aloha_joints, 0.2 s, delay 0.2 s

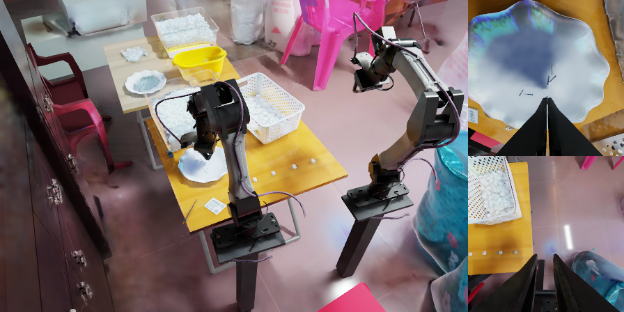R joints -12 68 72 -65 -7 -12, 274 -268 259, 48 2 -87, 3 -100 -1, 23. L joints 5 113 72 -50 0 -57, 341 258 35, -2 -1 -100, 88 -48 -2, 1. Camera -559 448 991, 66 -21 -72, -31 -95 -1
[0.085, 1.973, 1.256, -0.877, 0.004, -0.989, 0.01, -0.204, 1.191, 1.255, -1.143, -0.118, -0.207, 0.26]

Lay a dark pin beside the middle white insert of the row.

[0.085, 1.965, 1.264, -0.884, -0.001, -0.989, 0.00, -0.204, 1.191, 1.255, -1.143, -0.118, -0.207, 0.26]
